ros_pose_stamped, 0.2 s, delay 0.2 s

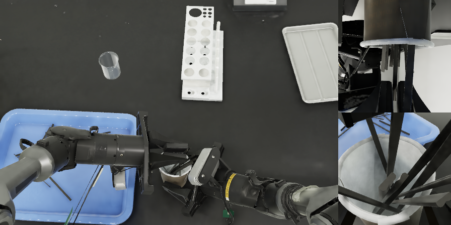R 311 22 44, 37 83 -41, 91 -41 -2, 54. L 317 14 136, 12 -93 -36, 99 13 0, 3. Camera 5 -3 862, 48 5 -87, 4 -100 -4
right_pose: {position: {x: 0.3114, y: 0.0223, z: 0.0439}, orientation: {x: -0.707, y: -0.450, z: -0.455, w: 0.301}}
right_gripper: {position: 0.0543}
left_pose: {position: {x: 0.3169, y: 0.0143, z: 0.1365}, orientation: {x: 0.544, y: 0.619, z: -0.375, w: 0.424}}
left_gripper: {position: 0.0028}

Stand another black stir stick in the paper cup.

right_gripper: {position: 0.0536}
left_pose: {position: {x: 0.3169, y: 0.0137, z: 0.1390}, orientation: {x: 0.539, y: 0.618, z: -0.380, w: 0.427}}
left_gripper: {position: 0.0006}
